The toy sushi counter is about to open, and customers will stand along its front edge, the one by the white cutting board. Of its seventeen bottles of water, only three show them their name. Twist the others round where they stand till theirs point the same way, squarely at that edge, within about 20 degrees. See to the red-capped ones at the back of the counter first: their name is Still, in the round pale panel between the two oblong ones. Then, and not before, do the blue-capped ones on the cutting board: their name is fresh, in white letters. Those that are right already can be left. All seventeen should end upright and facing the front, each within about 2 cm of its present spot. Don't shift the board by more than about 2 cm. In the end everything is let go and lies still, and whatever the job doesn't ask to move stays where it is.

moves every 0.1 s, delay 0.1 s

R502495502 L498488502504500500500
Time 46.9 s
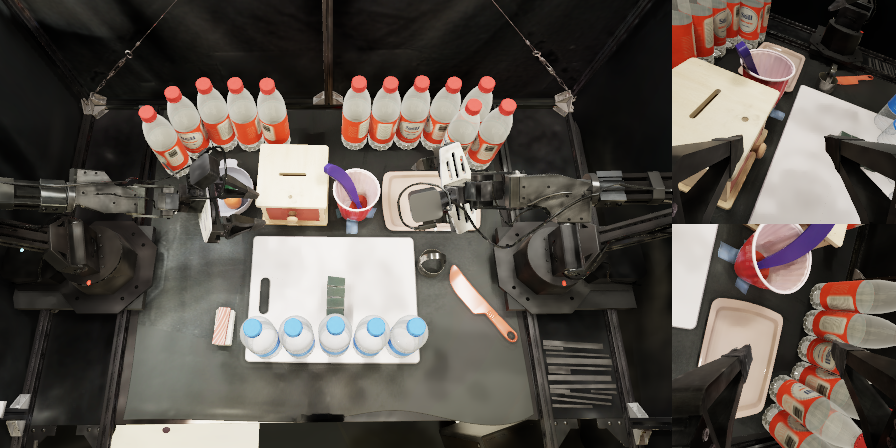C568 R543702348454578542473443578063 L469715342589543514473525593062

R504490503499501499500 L496477504507499499500
R508482509498503497500 L490460509512498500500
R512475515498506497500 L487448514516497501500
R521473525496510495500 L476444524516494507500
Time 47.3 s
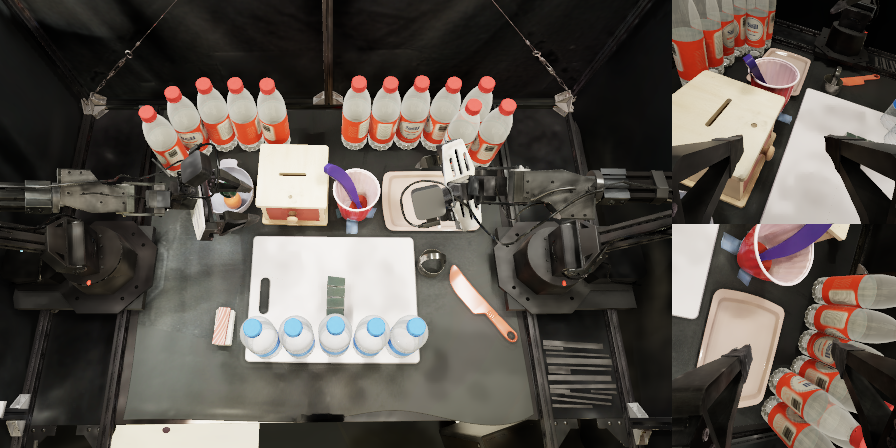C568 R546700349458581541471445578063 L466708344588543520471515595062

R529473532494513494500 L466446531514490512500
R537478540492517492500 L455456538508486518500
R542481544490520491500 L447466544505484523500
R547487547487522490495 L440478549498482530495
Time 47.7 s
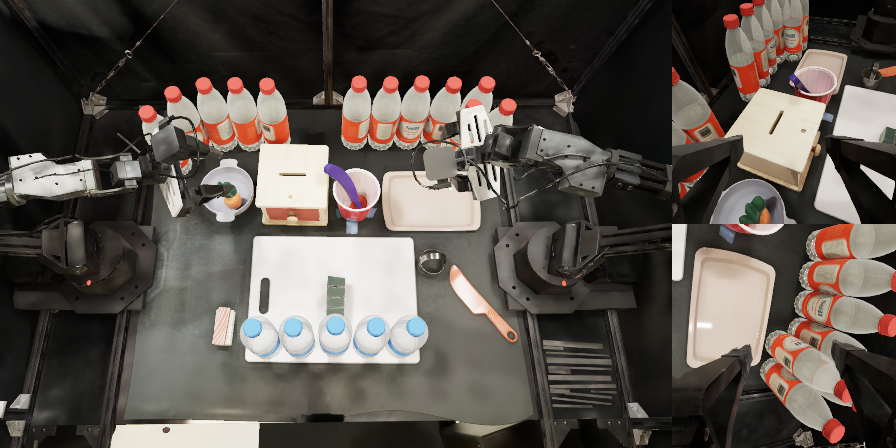C568 R557693360473587540479454586063 L453693354576554537461492592062

R549493549484524489495 L437486551492480534495
R551497550481524490500 L435496550482480537500
R551501551478524492500 L434501549474480538500
R546503545478520495500 L441504543468483532500
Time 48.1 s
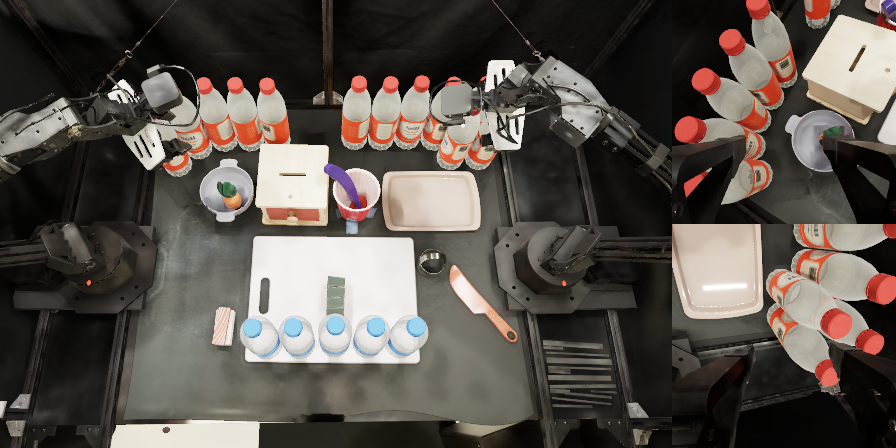C568 R575692377496597525498474597058 L431691372536584541448482584058

R539504539480516498500 L449504536466486525500
R527502529485511501500 L464501527471490516500
R520500522489507502500 L473499520477493510500
R510498512494503502500 L486497511488497504500
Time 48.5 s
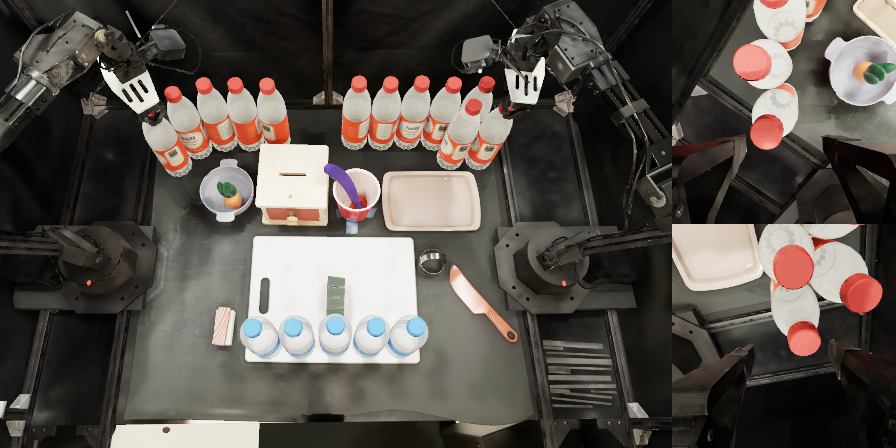C568 R588694390502600502516498599058 L414695385502600507439495579058

R503496506 L494495506496499500500
R499495503 L498493503
R499494503 L499493503
R499495502 L499493503
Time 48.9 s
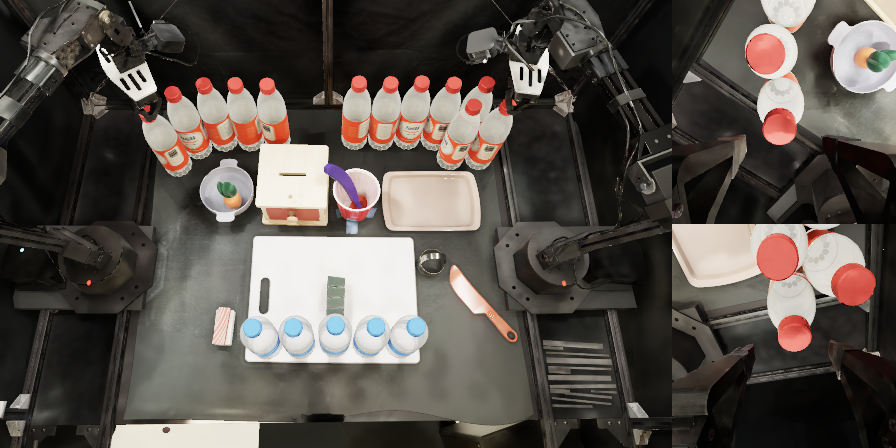C568 R590695391502600497518502598058 L412696386499600499439500579058

R500495502 L499493502
R500496502 L499495502
R500496501 L499497501
L500498500
